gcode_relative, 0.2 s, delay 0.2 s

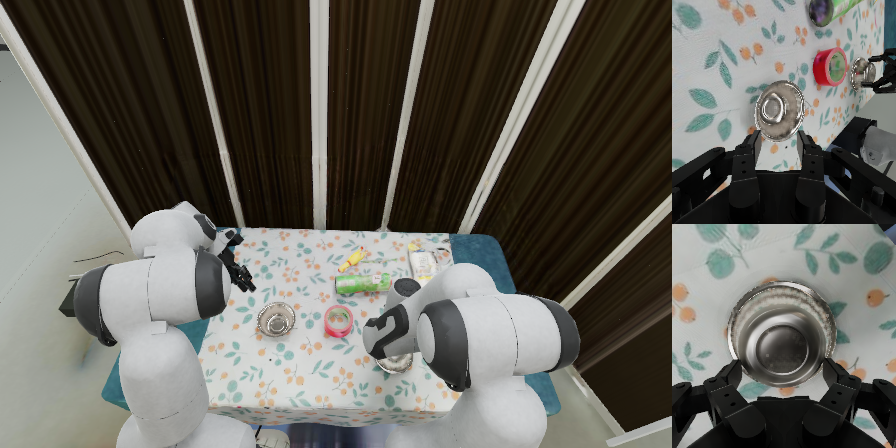R 369 -188 46, -1 0 -100, -70 71 1, 83. L 464 283 167, -22 -55 -80, -32 -74 59, 38. Camera -123 -19 1113, 69 3 -73, 7 -100 3

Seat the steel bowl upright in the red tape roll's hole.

T1 G91 G1 X0.8 Y0.6 Z12.5 A0.4 B0.2 C0.0 S68.0
T2 G91 G1 X1.2 Y-12.6 Z4.3 A-3.8 B-3.5 C-1.9 S38.2
